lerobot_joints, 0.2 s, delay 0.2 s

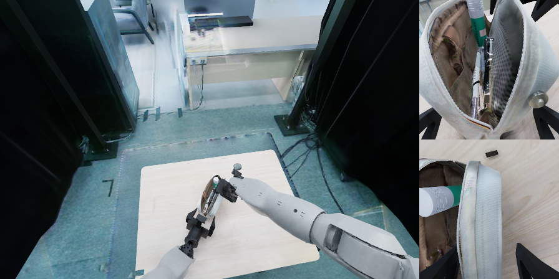R joints -35 -18 74 55 -118 -12 -36, 580 -7 94, 30 23 -93, -40 -85 -33, 54. L joints 7 15 -49 -44 20 -32 -9, 495 77 39, 88 -37 -30, -41 -90 -9, 89. Torso joints -124. Base. Camera 159 61 1036, 62 0 -78, 0 -100 1
{"right_j1.pos": -35.0, "right_j2.pos": -17.7, "right_j3.pos": 74.0, "right_j4.pos": 55.1, "right_j5.pos": -117.8, "right_j6.pos": -11.6, "right_j7.pos": -35.6, "right_grip.pos": 60, "left_j1.pos": 6.6, "left_j2.pos": 15.0, "left_j3.pos": -48.7, "left_j4.pos": -44.1, "left_j5.pos": 19.6, "left_j6.pos": -32.4, "left_j7.pos": -9.2, "left_grip.pos": 99, "t1.pos": -124.4, "forward.pos": 0.0, "left.pos": 0.0, "turn_left.pos": 0.0}

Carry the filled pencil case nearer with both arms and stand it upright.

{"right_j1.pos": -35.0, "right_j2.pos": -17.4, "right_j3.pos": 74.1, "right_j4.pos": 54.7, "right_j5.pos": -117.7, "right_j6.pos": -11.6, "right_j7.pos": -35.4, "right_grip.pos": 61, "left_j1.pos": 8.3, "left_j2.pos": 13.2, "left_j3.pos": -48.7, "left_j4.pos": -40.5, "left_j5.pos": 19.8, "left_j6.pos": -33.4, "left_j7.pos": -8.2, "left_grip.pos": 100, "t1.pos": -124.4, "forward.pos": -0.1, "left.pos": 0.0, "turn_left.pos": 0.0}
